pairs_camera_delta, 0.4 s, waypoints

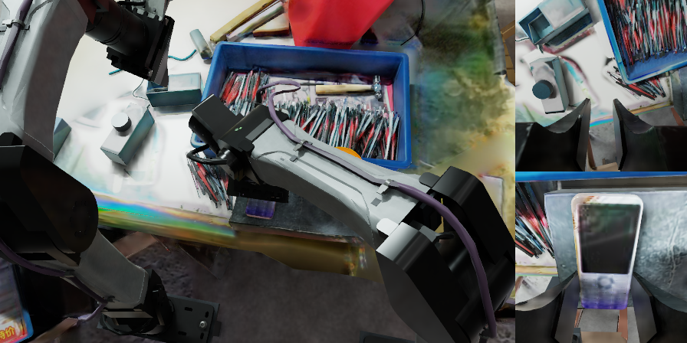R 9 39 668, 14 11 98, 98 13 -15, 51. L -173 -165 626, 30 2 95, 87 40 -28, 24. Camera 693, -8 -43 -90

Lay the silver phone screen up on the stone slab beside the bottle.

R: position x=+1 y=+1 z=-1 rotation rx=-0.3 ry=+0.3 rz=-0.2 grip=-41 | L: position x=+0 y=+0 z=+0 grip=+1
